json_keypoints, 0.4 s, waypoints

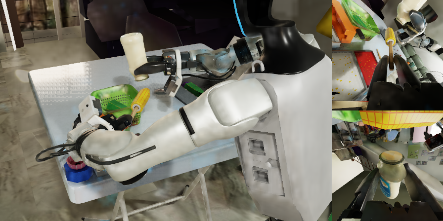R 395 -46 201, 67 74 -3, -73 67 13, 51. L 324 69 110, 22 -96 -19, -63 -29 72, 9. Camera -261 594 571, 58 -66 -48, -75 -66 0
{"right": {"points": [313.5, -134.2, 204.4, 420.4, -69.5, 196.4, 368.6, -21.8, 205.3]}, "left": {"points": [297.5, 184.4, 131.8, 315.0, 65.4, 119.8, 333.3, 73.6, 99.2]}}

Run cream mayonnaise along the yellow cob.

{"right": {"points": [321.6, -152.5, 202.4, 414.7, -75.6, 195.5, 392.1, -54.3, 199.7]}, "left": {"points": [297.6, 184.5, 131.8, 317.8, 66.7, 116.6, 330.5, 72.5, 102.3]}}
